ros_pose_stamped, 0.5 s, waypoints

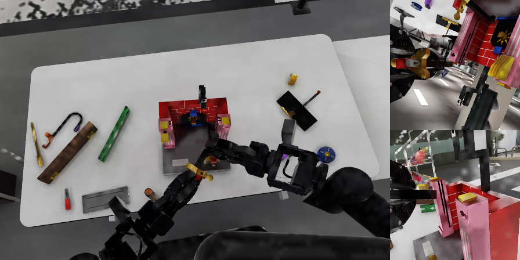R 354 -28 209, 52 77 -37, -30 -24 -92, 14. L 276 40 218, 59 -81 1, 29 22 93, 30. Camera 141 58 925, 35 -7 -93, -19 -98 0
right_pose: {position: {x: 0.3542, y: -0.0279, z: 0.2089}, orientation: {x: -0.776, y: 0.285, z: -0.133, w: 0.547}}
right_gripper: {position: 0.0140}
left_pose: {position: {x: 0.2762, y: 0.0395, z: 0.2179}, orientation: {x: 0.616, y: 0.339, z: 0.093, w: 0.705}}
left_gripper: {position: 0.0298}

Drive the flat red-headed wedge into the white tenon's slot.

right_pose: {position: {x: 0.3487, y: -0.0374, z: 0.2157}, orientation: {x: -0.776, y: 0.285, z: -0.133, w: 0.547}}
right_gripper: {position: 0.0000}
left_pose: {position: {x: 0.2675, y: 0.0453, z: 0.2203}, orientation: {x: 0.613, y: 0.336, z: 0.088, w: 0.710}}
left_gripper: {position: 0.0319}
